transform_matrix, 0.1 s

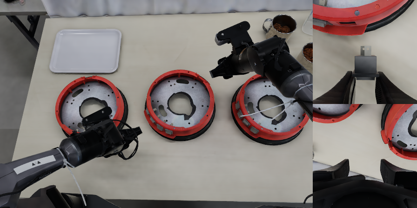R 401 -145 194, 43 10 -90, -41 91 -9, 55. L 182 184 92, 16 15 -98, 50 -87 -5, 24. Camera 0 1 853, 38 8 -92, 6 -100 -7
right matrix: -0.804 -0.408 0.433 0.401 -0.405 0.908 0.104 -0.145 -0.436 -0.092 -0.895 0.194; gripper: 0.055
left matrix: 0.853 0.497 0.160 0.182 0.476 -0.866 0.153 0.184 0.215 -0.055 -0.975 0.092; gripper: 0.024

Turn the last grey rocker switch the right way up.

right matrix: -0.765 -0.439 0.471 0.418 -0.425 0.894 0.142 -0.110 -0.484 -0.092 -0.870 0.199; gripper: 0.056
left matrix: 0.795 0.590 0.140 0.186 0.566 -0.805 0.176 0.194 0.216 -0.061 -0.974 0.090; gripper: 0.017
